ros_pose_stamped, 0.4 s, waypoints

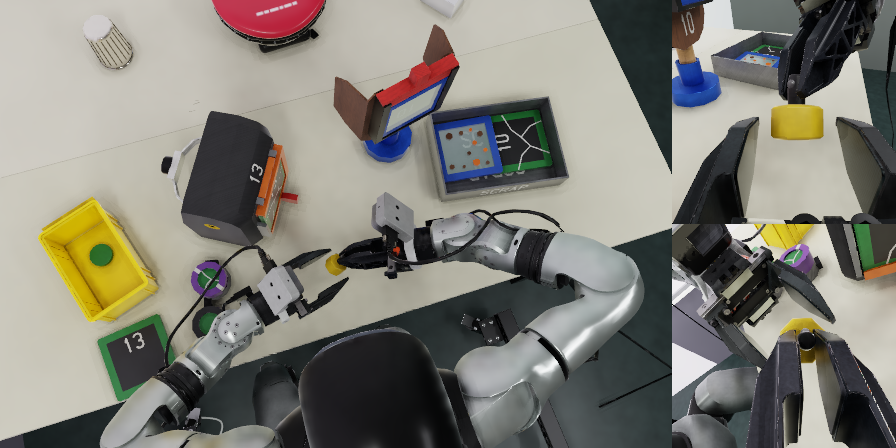R 223 -38 123, 17 92 -34, 82 -33 -47, 9. L 217 -15 104, 26 -96 -11, -96 -27 2, 46. Camera 81 20 955, 23 -7 -97, -28 -96 0
right_pose: {position: {x: 0.2231, y: -0.0380, z: 0.1225}, orientation: {x: -0.744, y: -0.342, z: -0.332, w: 0.468}}
right_gripper: {position: 0.0093}
left_pose: {position: {x: 0.2174, y: -0.0153, z: 0.1043}, orientation: {x: 0.596, y: -0.445, z: 0.528, w: 0.410}}
left_gripper: {position: 0.0458}

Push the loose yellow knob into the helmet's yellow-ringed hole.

right_pose: {position: {x: 0.2222, y: -0.0379, z: 0.1221}, orientation: {x: -0.741, y: -0.341, z: -0.333, w: 0.473}}
right_gripper: {position: 0.0000}
left_pose: {position: {x: 0.2188, y: -0.0174, z: 0.1050}, orientation: {x: 0.593, y: -0.449, z: 0.530, w: 0.407}}
left_gripper: {position: 0.0462}
